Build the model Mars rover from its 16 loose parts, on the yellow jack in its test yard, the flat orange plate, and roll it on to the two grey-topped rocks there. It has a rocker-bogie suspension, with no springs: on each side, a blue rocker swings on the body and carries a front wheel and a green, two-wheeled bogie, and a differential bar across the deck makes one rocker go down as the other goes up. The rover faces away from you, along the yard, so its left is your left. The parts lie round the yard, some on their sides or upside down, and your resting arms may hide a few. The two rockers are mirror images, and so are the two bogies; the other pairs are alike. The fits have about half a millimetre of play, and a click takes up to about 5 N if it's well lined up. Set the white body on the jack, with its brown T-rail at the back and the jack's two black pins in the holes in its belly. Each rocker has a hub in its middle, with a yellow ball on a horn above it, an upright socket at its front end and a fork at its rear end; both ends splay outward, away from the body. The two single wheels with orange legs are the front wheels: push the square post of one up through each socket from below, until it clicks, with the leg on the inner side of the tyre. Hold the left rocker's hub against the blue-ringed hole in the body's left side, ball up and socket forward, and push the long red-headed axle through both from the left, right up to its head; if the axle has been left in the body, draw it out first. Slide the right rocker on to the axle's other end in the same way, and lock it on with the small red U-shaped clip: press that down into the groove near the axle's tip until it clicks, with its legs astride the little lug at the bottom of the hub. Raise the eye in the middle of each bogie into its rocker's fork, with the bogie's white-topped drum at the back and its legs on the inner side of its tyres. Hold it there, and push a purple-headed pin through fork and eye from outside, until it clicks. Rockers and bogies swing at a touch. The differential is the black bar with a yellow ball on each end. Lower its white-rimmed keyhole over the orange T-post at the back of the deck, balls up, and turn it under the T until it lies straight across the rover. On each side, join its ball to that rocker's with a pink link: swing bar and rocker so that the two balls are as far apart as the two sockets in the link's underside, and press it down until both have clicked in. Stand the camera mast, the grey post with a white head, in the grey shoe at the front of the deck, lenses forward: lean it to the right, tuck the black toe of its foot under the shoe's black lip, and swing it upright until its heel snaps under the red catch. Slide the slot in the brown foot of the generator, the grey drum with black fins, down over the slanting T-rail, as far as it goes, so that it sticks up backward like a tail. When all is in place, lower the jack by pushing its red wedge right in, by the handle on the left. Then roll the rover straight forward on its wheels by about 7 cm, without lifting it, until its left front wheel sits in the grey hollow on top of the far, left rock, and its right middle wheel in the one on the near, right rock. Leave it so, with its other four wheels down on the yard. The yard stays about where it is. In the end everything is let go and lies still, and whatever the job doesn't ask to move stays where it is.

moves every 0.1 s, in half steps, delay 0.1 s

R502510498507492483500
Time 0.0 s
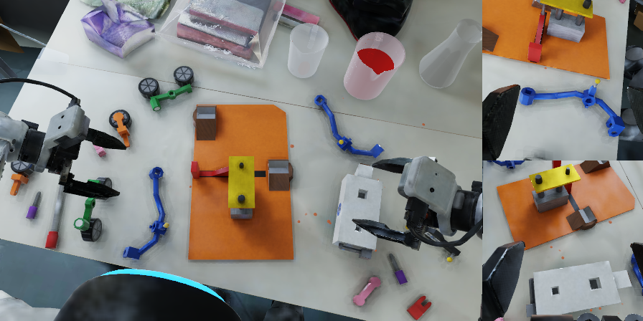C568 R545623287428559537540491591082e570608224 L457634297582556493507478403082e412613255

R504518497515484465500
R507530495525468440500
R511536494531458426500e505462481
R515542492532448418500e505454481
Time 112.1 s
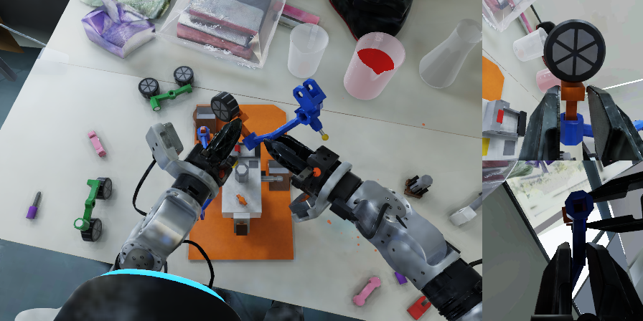C568 R509616302424513564437461433010e569599234 L500616313547515587544411491018e455645248

R497480507509500503490 L533508477498516502490
R497478507509500503490 L537510474499518504490
R497480507509500503490 L535510477499518504490
R497480505509500503490 L535508477499518504490
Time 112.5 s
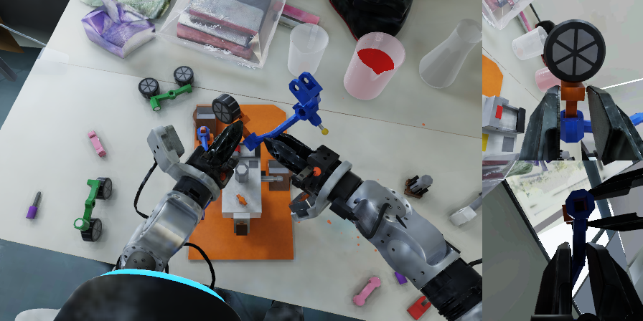C568 R509615302424512564437461433010e569599234 L500617313547515587544411491018e455645247

R499488504506500501490 L528506482499514504490
R498496502502500500490 L520504487501510504490
R500500500 L517502489501508504490
R498498500 L517502489501508504490
L516502487501508504490
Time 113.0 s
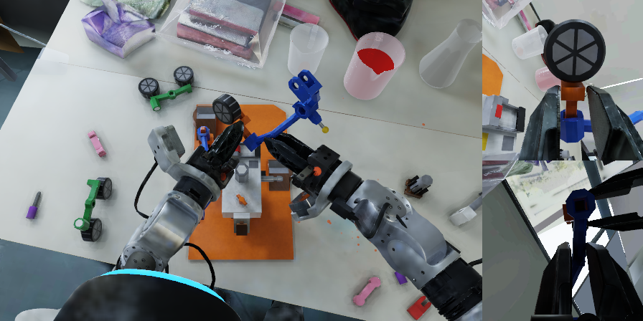C568 R509615302424512564437461433010e569599234 L500617312547515587544411491018e455645247

R498496502 L516502487500508502490
R498496502 L516502487502508502490
R498496502 L519502489502508502490
R498496502 L519502489500510502490
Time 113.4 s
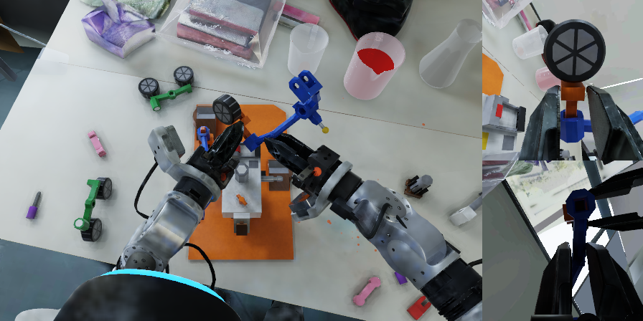C568 R509615302424512564437461433010e569599234 L500617312547515587544411491018e455645247

R498496502 L517502489501510504490
L518502487500510502490
L518502487500508502490
L516502487500508502490
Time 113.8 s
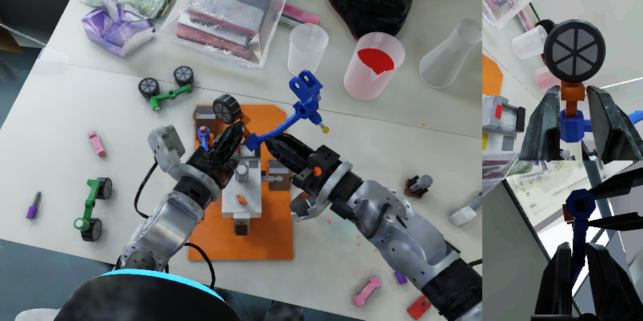C568 R509615302424511564437461433010e569599234 L500617312547515587544411491018e455645247

L516502487501508504490
L516502487501510504490
L519502489501510504490
R498498500 L513504490498502498490
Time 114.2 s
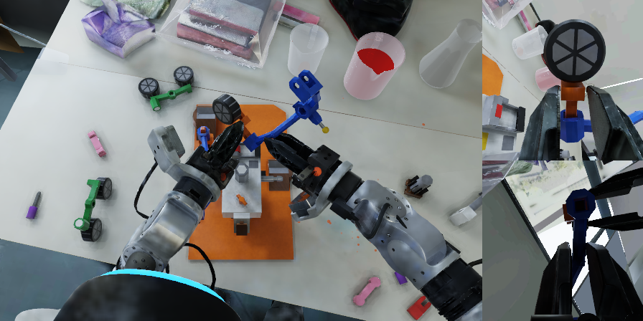C568 R509615302424511564437461432010e569599234 L500616312547515587544411491018e455645247

Re500500500 L513504490e504500497
R500500500500500500490 L509506491493498497490
Re500500500 L511506490e500500502
R500498502 L514506488493500497490
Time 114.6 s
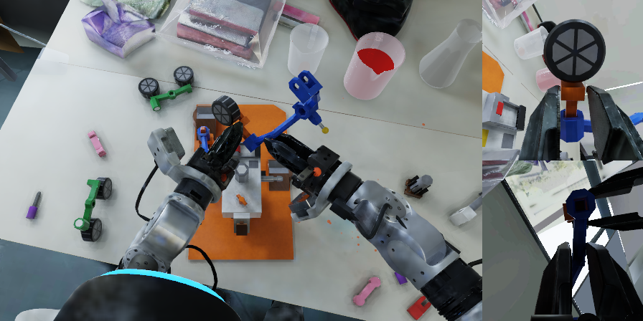C568 R509615302424511564437461432010e569599234 L500617312545516588542410495018e456645247

Re500500500 L515504490e500500502
Re500500500 L513504490e493498507
L513506490496504501490
Re500500500 L513506490e497498505
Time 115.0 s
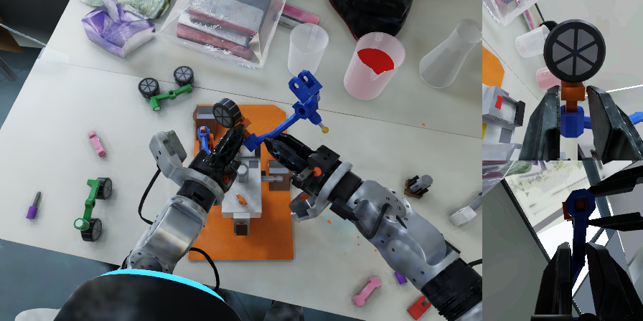C568 R509615302424511564437461432010e569599234 L500617311544517588541409497018e456645247

R498496502 L516508487494502499490
R498496502e500500500 L516506487e500500502
R498494502 L520508485496504499490
R498492502502500502490 L524508482496508501490
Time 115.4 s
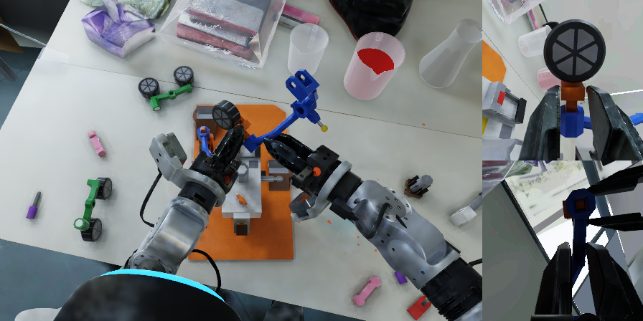C568 R509615302424512564437461432010e569599234 L500618311542519589539408501018e456645247

R498490502 L530508481496510501490
R498488502505500503490 L533508479498514502490
R497484505507500503490 L537508476499518504490
R496486503507500503490 L535508477499518504490
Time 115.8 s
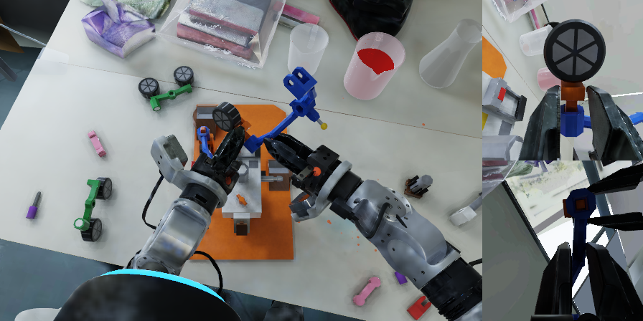C568 R509615302424512564437462432010e569599234 L500618311541519589537407503018e456645247

R496486503507500503490 L533508479499516504490
R498492502505500503490 L526504482501512504490
R500498500502500502490 L518504487501510506490
R500500500500500500490 L513502490501508506490
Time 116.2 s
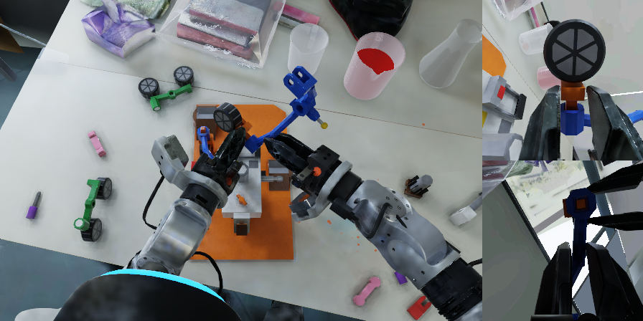C568 R509615302424512564437461433010e569599234 L501619310542519589537407502018e456645247

L513502490501508504490
L515502490501506504490
L515504490501508504490
L515504492501506504490
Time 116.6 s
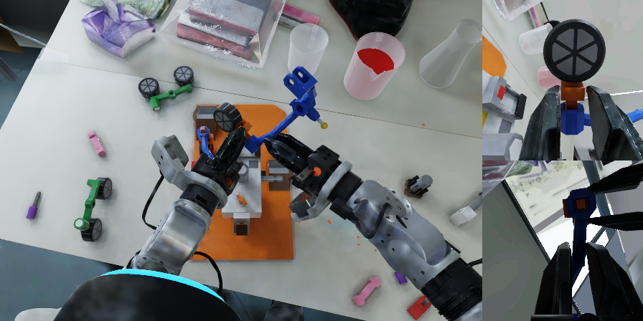C568 R509615302424512564437461432010e569599234 L501618310542519589538408502018e456645247

L515504492501508504490
L515504492500508502490
L515504490500508502490
L515504490501508504490
Re500500500 L515504490501508504490e497498505
L511504490498502500490
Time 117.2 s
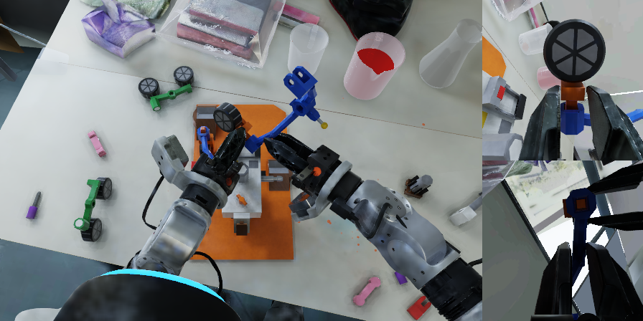C568 R509615302424512564437461432010e569599234 L501618310542519589538408502018e456645247

Re500500500 L511504490e501498504
L509502493497496496490
Re500500500 L507502493e501498504
R500498500 L509504491498498498490
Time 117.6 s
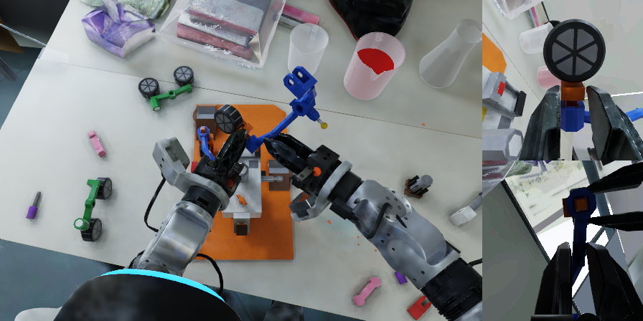C568 R509615302424512564437461432010e569599234 L501619310541520589536407504018e456645248

Re500500500 L509504493e497498507
R498498500 L513506490496500501490
R498494502502500502490 L518508487496504501490
R498492502 L522508485496508501490
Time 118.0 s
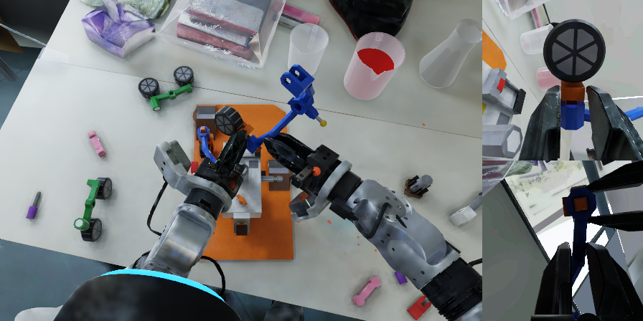C568 R509615302424512564437462432010e569599234 L501619309539520590535406506018e456645248

R496488503505498503490 L526508482498512502490
R494486501505498503490 L526510482497512505490
R494486501505498503490 L526508484499512504490
R494488501505498503490 L526508484499512504490
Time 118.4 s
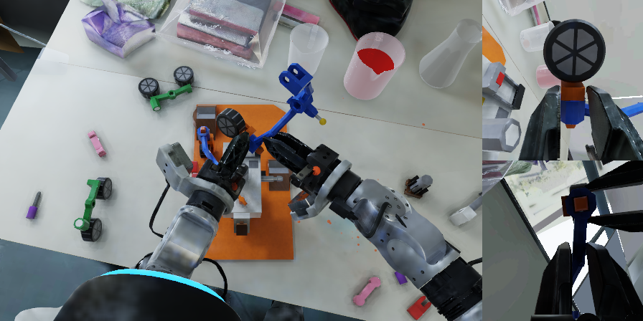C568 R509615302424511564437462432010e569599234 L502619309540520589534406506018e457645248

R498492500502500502490 L519506489499508504490
R500498500 L511504492501506504490
R502504498500500500490 L504502497501502504490
R502504498 L502502498
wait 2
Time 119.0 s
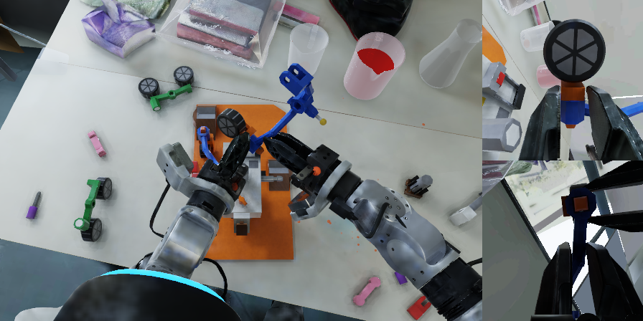C568 R509615302424511564437461432010e569599234 L502619309540520589535406506018e457645248

L504502497
L504502497
L504502497
L502502498
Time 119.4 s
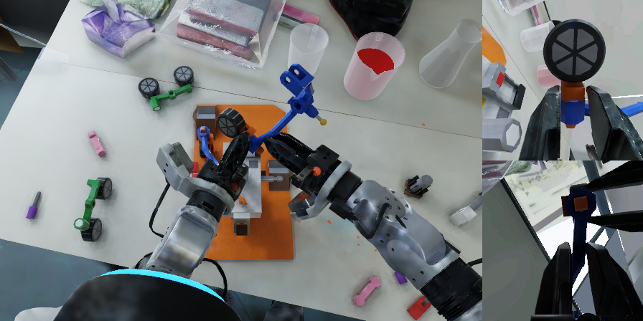C568 R509615302424511564438461432010e569599234 L502619309540520589535407506018e457645248

hold
hold
R502502500498500498514
R502502500498500498513
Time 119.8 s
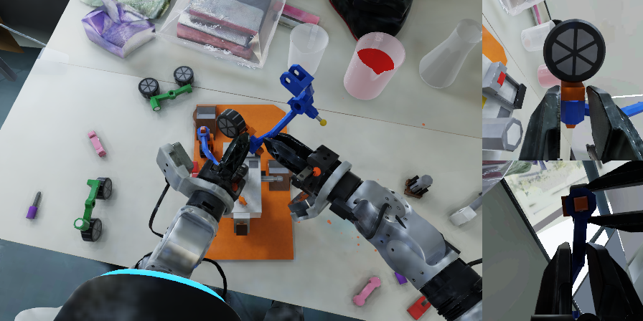C568 R509615302424511564437461432011e569599234 L502619308540521589536407506018e457645248

R500500500498500500510
R495500497 L495498505
R495500497 L495498505
R495500497 L495500505
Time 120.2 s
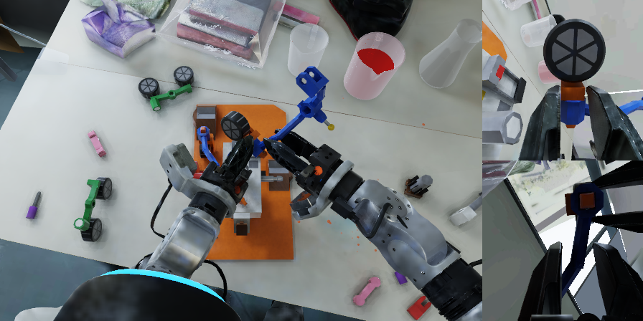C568 R510615303425512565436462433022e569599234 L504620307542522588537407505018e457645248

R496502499 L496500503
L496498503
hold
hold
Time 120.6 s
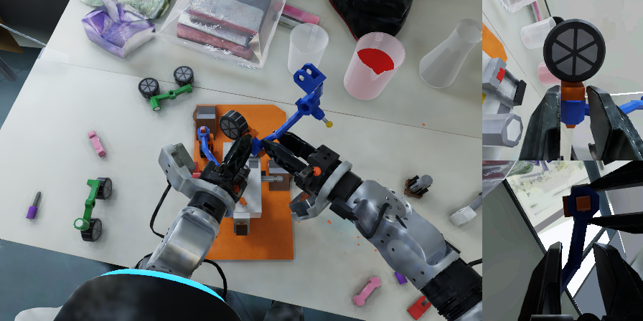C568 R509615302424512564437462433022e570599233 L503619308541521588536407505018e457644248

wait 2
R518498485499502504505 L492488515510502515490
R534496471496502511505 L484478531520506527490
R531490477486508541500 L491458546535514547490
R513480492480514568500 L500448553543522560490
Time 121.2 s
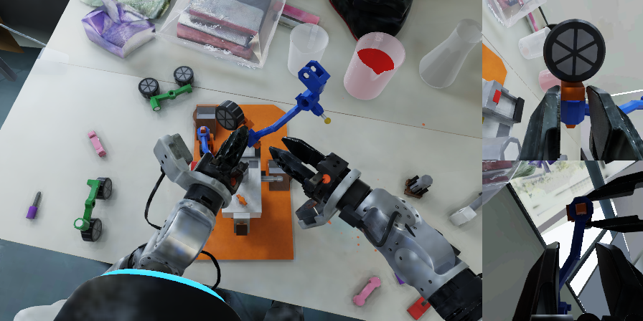C568 R513616299425511565438456435026e570598231 L502616311541518590547412496018e453642254

R501480506471518591500 L516442550547528568490
R500484510465520600500 L523448543543530568490
R502486512459520605500 L523460533533526560490
R503490510457518606500 L518472526528522552490
